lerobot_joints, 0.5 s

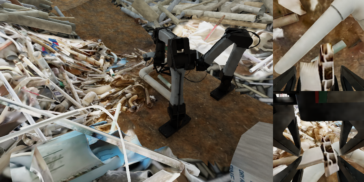R joints 43 88 26 48 -3 -1, 300 58 150, 68 70 -24, 72 -70 1, 53. L joints -25 109 98 -79 0 -71, 321 77 155, 0 -1 -100, 72 -70 1, 70. Camera -353 774 859, 57 -44 -69, -61 -79 0
{"right_j1.pos": 42.7, "right_j2.pos": 88.3, "right_j3.pos": 26.3, "right_j4.pos": 48.0, "right_j5.pos": -3.3, "right_j6.pos": -1.1, "right_grip.pos": 54, "left_j1.pos": -25.1, "left_j2.pos": 108.5, "left_j3.pos": 97.8, "left_j4.pos": -79.3, "left_j5.pos": 0.2, "left_j6.pos": -70.9, "left_grip.pos": 72}

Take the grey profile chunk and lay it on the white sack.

{"right_j1.pos": 34.3, "right_j2.pos": 55.0, "right_j3.pos": 16.1, "right_j4.pos": 24.9, "right_j5.pos": 3.4, "right_j6.pos": 0.8, "right_grip.pos": 13, "left_j1.pos": -6.4, "left_j2.pos": 114.1, "left_j3.pos": 103.8, "left_j4.pos": -79.7, "left_j5.pos": 0.0, "left_j6.pos": -72.8, "left_grip.pos": 41}
